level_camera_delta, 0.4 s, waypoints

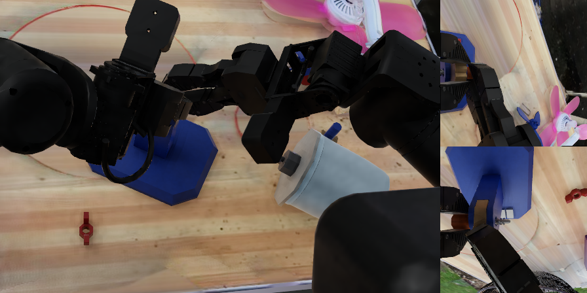R 85 737 532, -66 71 25, -66 -71 26, 21. L 69 700 496, 24 77 60, 94 -2 -35, 26. Camera 850, 18 84 51, 98 -21 0

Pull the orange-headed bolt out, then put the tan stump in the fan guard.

R507500518500500500489 L500503499499500500489
